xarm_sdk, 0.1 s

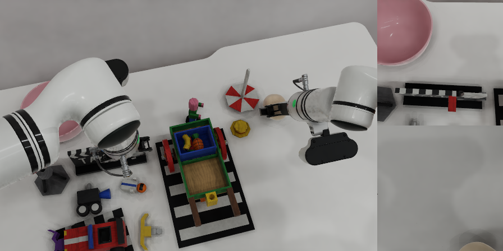R 488 -234 48, 50 -1 -87, 1 100 -1, 49. L 414 106 145, 26 1 -96, 1 -100 0, 11. Camera 111 68 804, 45 -11 -89, -25 -97 0
right.set_servo_cartesian([487.8, -234.2, 48.4, -179.6, 29.8, 179.5])
right.set_gripper_position(693)
left.set_servo_cartesian([414.2, 106.4, 144.8, -179.7, -15.3, 0.6])
left.set_gripper_position(159)

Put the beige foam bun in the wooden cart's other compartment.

right.set_servo_cartesian([476.3, -213.6, 79.2, -180.8, 29.3, 179.4])
right.set_gripper_position(84)
left.set_gripper_position(160)
